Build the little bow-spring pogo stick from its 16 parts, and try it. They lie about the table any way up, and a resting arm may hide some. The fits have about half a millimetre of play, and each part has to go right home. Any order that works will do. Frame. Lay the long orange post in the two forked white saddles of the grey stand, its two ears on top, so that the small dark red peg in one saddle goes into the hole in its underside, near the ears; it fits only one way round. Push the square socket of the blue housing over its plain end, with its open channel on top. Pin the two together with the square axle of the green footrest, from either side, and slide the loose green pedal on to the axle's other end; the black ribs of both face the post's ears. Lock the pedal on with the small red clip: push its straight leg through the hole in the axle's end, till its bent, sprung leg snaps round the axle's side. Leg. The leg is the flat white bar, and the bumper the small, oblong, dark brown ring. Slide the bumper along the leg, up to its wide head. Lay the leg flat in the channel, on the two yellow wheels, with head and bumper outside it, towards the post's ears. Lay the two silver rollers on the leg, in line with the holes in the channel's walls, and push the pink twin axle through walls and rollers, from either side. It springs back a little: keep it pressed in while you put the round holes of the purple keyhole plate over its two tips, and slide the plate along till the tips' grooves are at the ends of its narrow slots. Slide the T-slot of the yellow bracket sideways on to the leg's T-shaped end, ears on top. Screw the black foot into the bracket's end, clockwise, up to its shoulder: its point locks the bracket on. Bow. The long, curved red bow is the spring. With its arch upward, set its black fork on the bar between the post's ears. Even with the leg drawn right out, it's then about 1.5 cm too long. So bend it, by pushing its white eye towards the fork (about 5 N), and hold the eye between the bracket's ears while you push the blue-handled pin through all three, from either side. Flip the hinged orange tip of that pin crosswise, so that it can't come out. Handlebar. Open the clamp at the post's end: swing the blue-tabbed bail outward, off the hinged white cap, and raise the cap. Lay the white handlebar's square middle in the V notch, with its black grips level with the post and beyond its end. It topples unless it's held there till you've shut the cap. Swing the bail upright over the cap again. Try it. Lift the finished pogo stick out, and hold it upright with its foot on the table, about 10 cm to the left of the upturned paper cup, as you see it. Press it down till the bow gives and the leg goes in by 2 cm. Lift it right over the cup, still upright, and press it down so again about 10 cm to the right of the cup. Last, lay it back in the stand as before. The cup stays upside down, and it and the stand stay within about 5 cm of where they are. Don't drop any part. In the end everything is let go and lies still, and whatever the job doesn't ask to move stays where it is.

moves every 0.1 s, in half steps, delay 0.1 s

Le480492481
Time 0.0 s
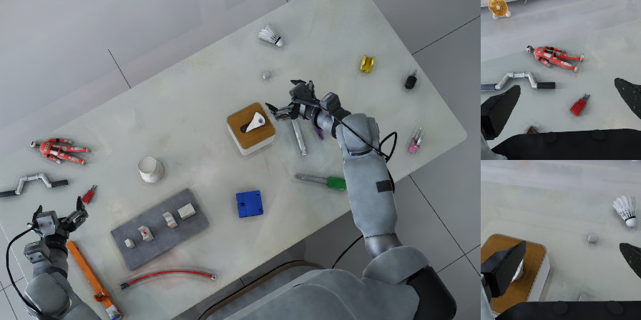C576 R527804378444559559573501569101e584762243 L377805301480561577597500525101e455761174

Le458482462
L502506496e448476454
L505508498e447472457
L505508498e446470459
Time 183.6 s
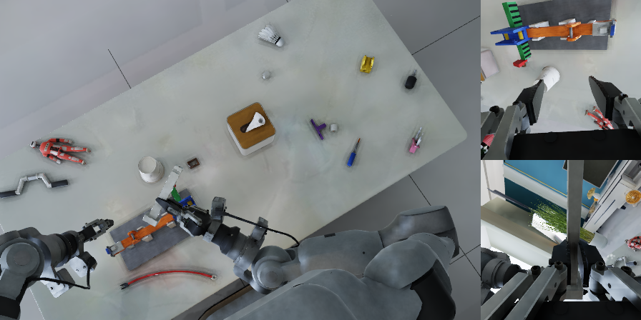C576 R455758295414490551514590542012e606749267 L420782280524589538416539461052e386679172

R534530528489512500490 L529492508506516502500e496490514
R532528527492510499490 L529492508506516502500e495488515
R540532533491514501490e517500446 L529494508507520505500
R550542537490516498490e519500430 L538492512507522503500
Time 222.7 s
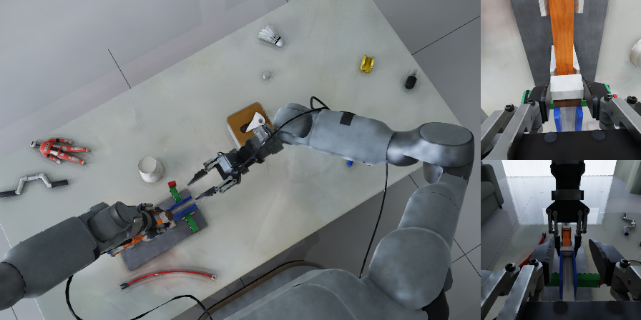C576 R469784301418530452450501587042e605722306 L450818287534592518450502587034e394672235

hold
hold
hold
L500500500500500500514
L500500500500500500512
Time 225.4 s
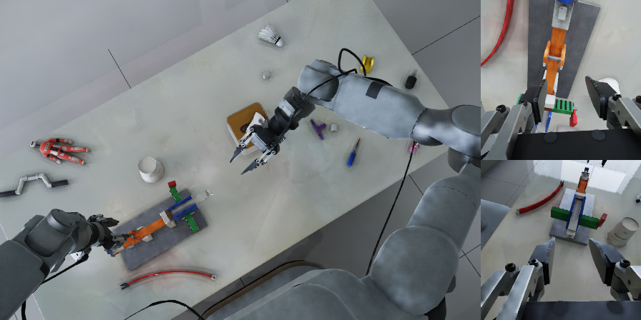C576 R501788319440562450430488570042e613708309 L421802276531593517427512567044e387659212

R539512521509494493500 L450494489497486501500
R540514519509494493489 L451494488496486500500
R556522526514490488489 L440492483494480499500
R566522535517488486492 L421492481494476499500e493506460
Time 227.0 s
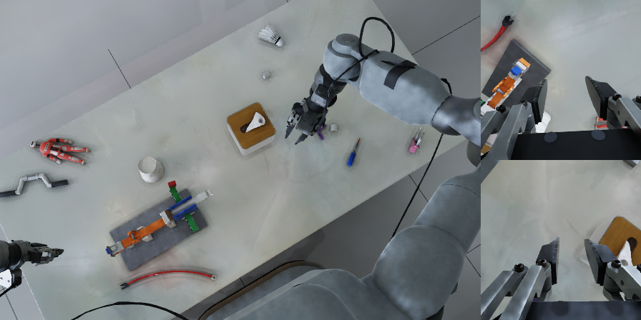C576 R538801341471591469411487544032e618698308 L379797265525595516405522521044e385660199

R540516517508494492500 L451500483496486500500e503492514
R539516517508494492500 L447498481495486502500
R554524526514490488500 L438496482494480499500
R565528530516490487500 L422498475491476501500
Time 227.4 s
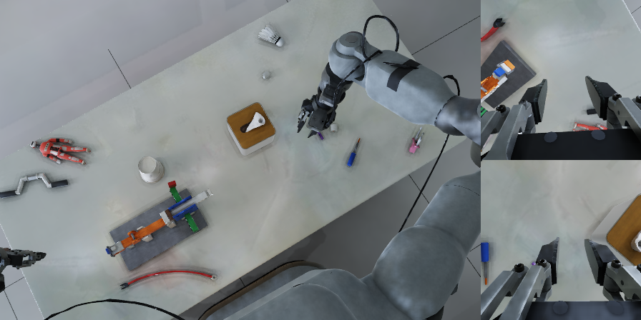C576 R547805347479595476408489537032e619697308 L368796261525596515403524507044e385660201

R542518514509494493500 L451500483495486502500
R541520511508492492500 L479500493e505490519
R554528521512488488500 L497502497e504488521
R565532526514490487500 L494500493
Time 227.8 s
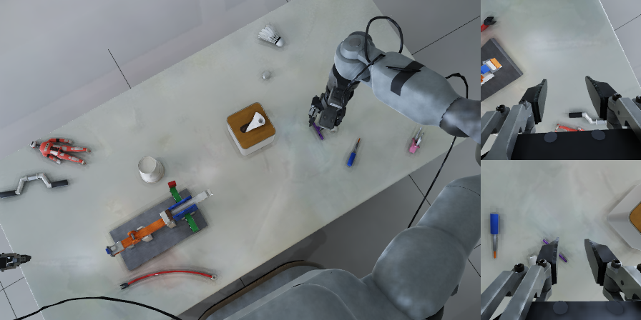C576 R556809353486598485405491529032e620696306 L363796260523596515403523501044e385660203

R566534524514490487500 L495500496
R565534521514490487500e505490498
R556532517511490490500e504490500
R542522514508494492500 Le504490517
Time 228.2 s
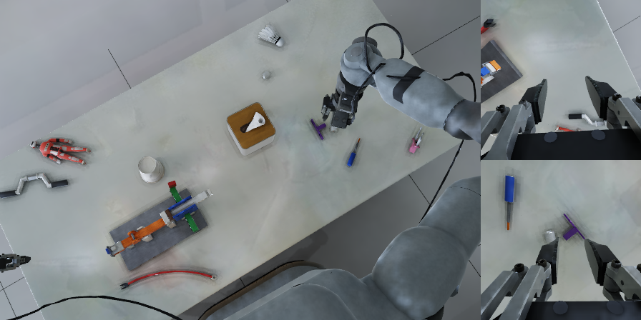C576 R567816359495600495402496521032e621696306 L362797259523596515403523501044e386659204

R529524508505496493500 Le505490519
R524530504502496494500 L495500496
R520532498502498496500 L497500497
R518526499502498496500
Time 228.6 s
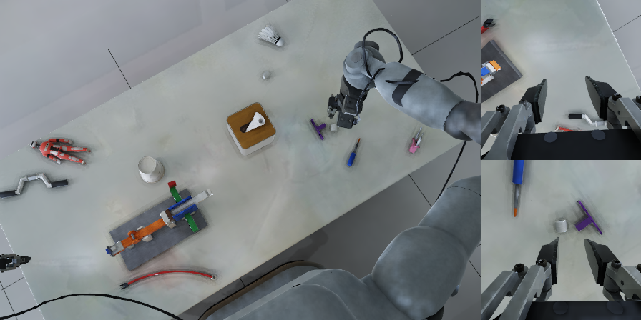C576 R571820361497600499402497519032e621696306 L362797259523596515403523501044e386658206

R518522499
R513520499502498496500 Le503494514
R514518497 Le504494515
R513518495 L497500497
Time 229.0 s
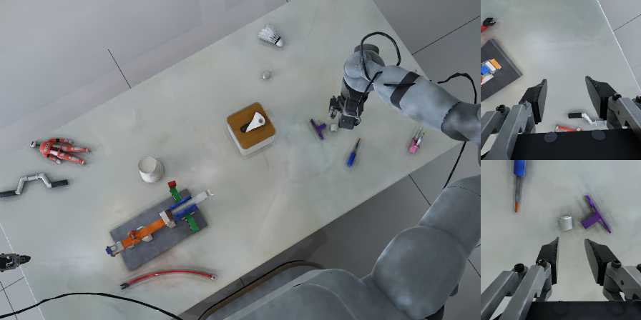C576 R573823362499600500402499518032e620697306 L362796260523596515403523501044e386657207

R514518497502498496500
R512516497e495494507
R508510492e495492507
R506502496
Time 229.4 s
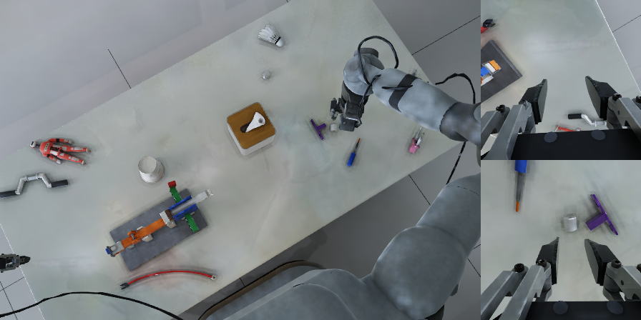C576 R574825362500600501401500517032e620697307 L362797259523596515403523501044e387657208

R505502498
R505502498
R506502496
R504502495
R504502495
R504502495
R504502495
R503502497
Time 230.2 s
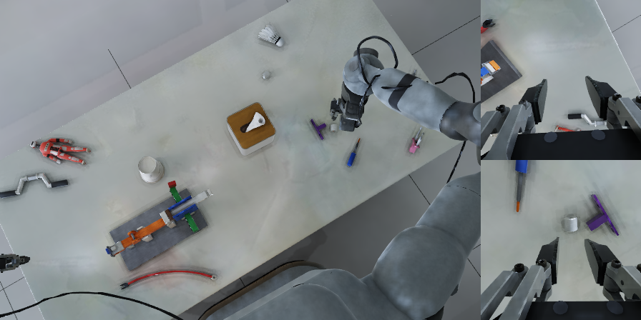C576 R574826362500600501401500517032e619697307 L362797259523596515403523501044e387657208

hold
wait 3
R499522497500492500500
R496542494500486500500
R495548487498486499500
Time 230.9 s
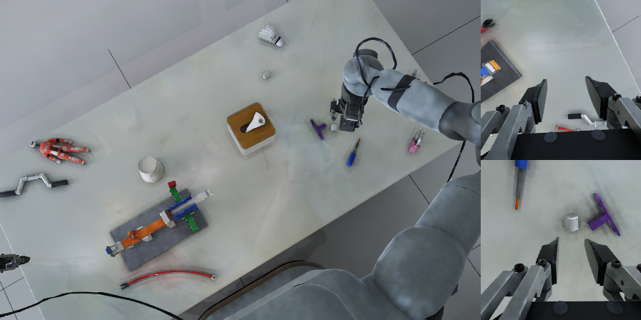C576 R574829362500600502401500512032e618698308 L362796259523596515403523501044e387657208

R498532488498490499500
R501526494
R502526496
R500524496
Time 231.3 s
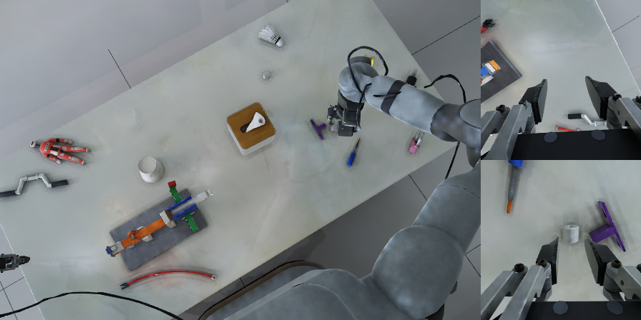C576 R573835361500600501400500508032e616700309 L362796259523596515403523501044e387657208

R501518498498498499500e486498512
R501518498e486496513
R501514503
R499514502
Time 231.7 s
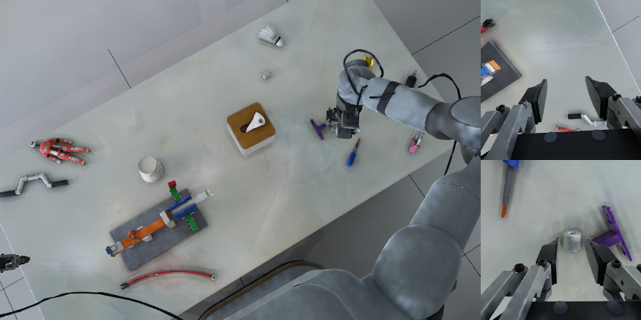C576 R574838361500600500400500507032e613701311 L362796259523596515403523501044e387657208

R497516501
R501514498
R502508496500500500468
R501504498500500500468
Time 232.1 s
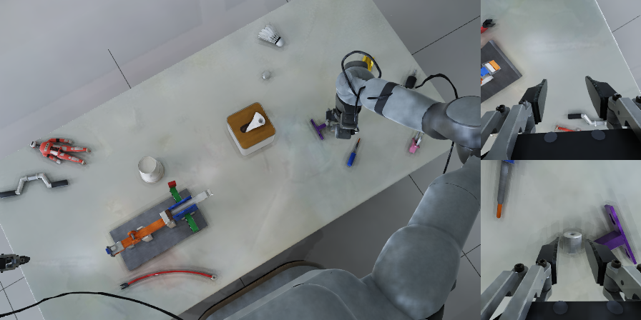C576 R574840361500600501400500507020e612702311 L362796259523596515403523501044e387657208

R499502497500498500480
R499502497500498500481
R499502497500500500481
R500502496500500500481
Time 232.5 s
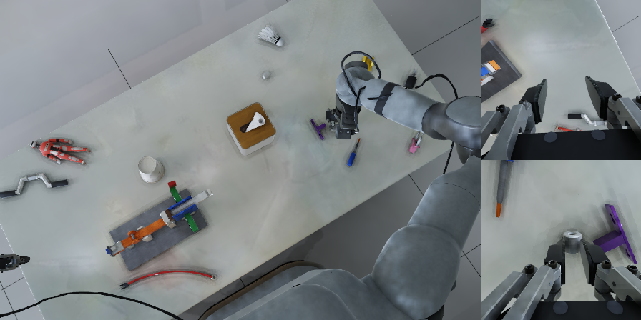C576 R574840361500600501400500507020e613702311 L362796259523596515403523501044e387657208

R500502496
R502502496
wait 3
R487462490498498499490
R473422482498496499490
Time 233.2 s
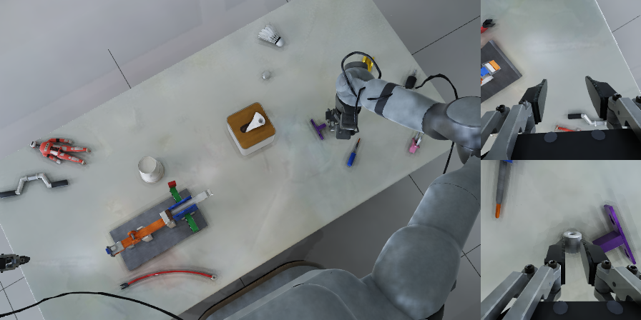C576 R575839359502600500400502507020e614701310 L362796259523596515403523501044e387657208

R443424482503492503490
R424448478502490505490
R424462469500490504490
R447472486501494503490
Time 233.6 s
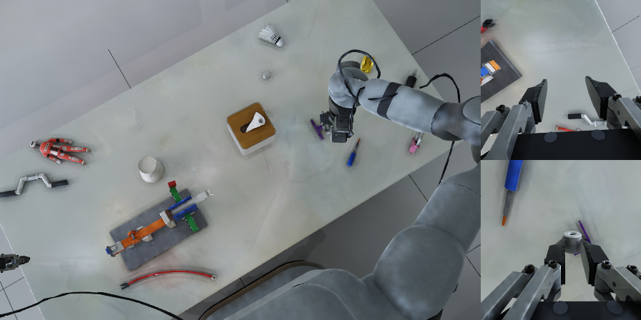C576 R565828354502600500400502501020e617697310 L362796259523596515403523501044e387657208

R444474483501494503490
R438472478501492503490
R421468470500490504490
R444474484501494503490e488490512
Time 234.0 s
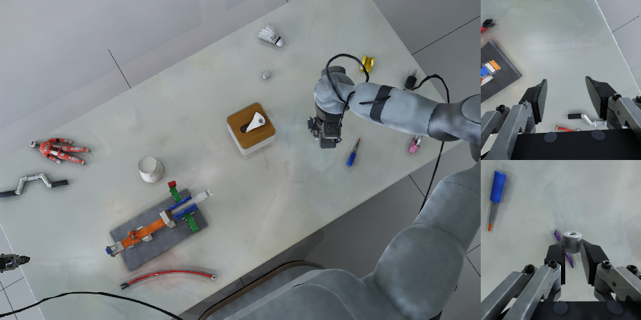C576 R555823348502600500400502496020e615696311 L362796259523596515403523501044e387657208

R444476483503492503490e486490513
R444476474502492501490
R431474464499490502490
R449480478499492502490
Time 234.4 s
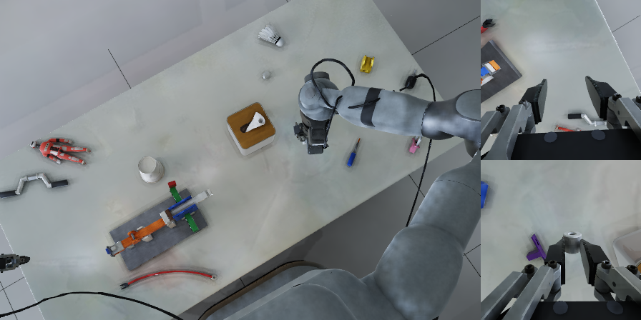C576 R545819343501600501400501491020e613695313 L362796259523596515403523501044e387657208

R450480479501492503490
R441478475501492503490
R426474466499490502490
R447478481501494503490
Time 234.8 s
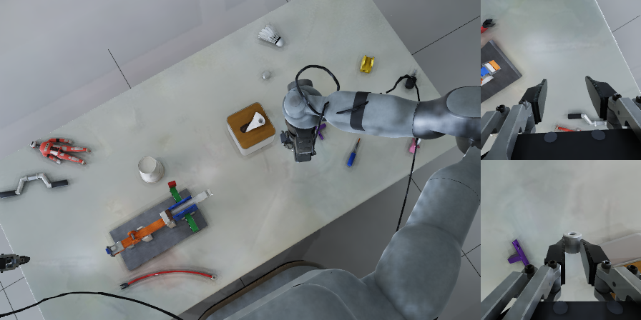C576 R535816337502600500401502486020e608696316 L362796259523596515403523501044e387657208

R444478483501494503490
R440476476501492503490
R423472467500490504490
R450480480501494503490
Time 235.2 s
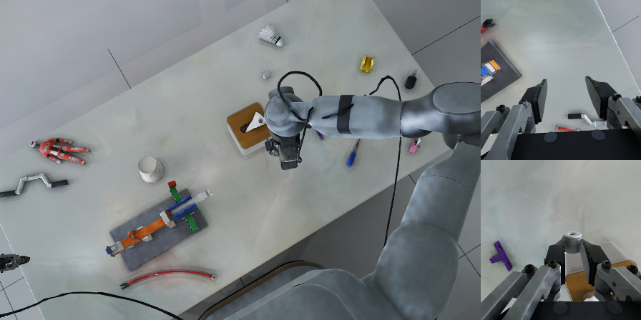C576 R525813331501600500402501481020e603697319 L362796259523596515403523501044e387657208

R445480481501492503490
R439476476502492501490
R425472468501490503490
R448480480501494503490
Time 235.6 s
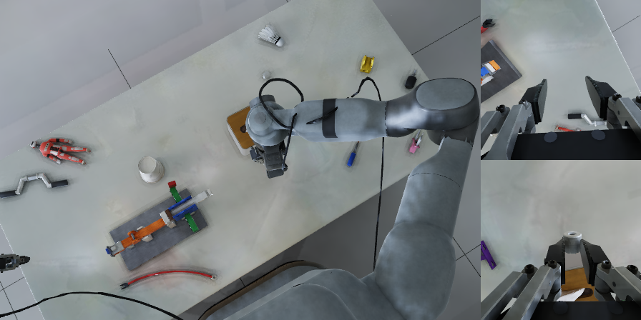C576 R515810325501600500403501475020e596699322 L362796259523596515403523501044e387657208

R450480480501494503490
R439478474501492503490e450490520
R425474468500490504490e438486523
R454484480500492500490
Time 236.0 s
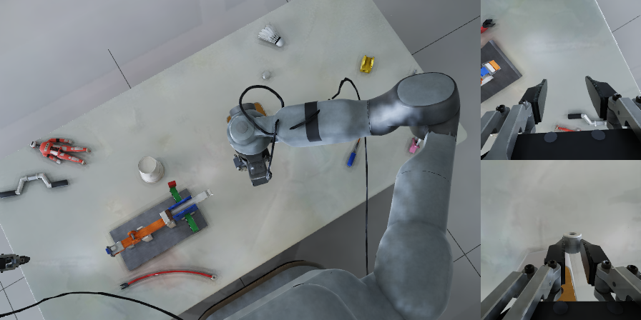C576 R504806320500600501405500470020e587699325 L362796259523596515403523501044e387657208

R459486480500494500490
R446484474500494500490
R432480466502490501490
R450484480501494503490e448478515
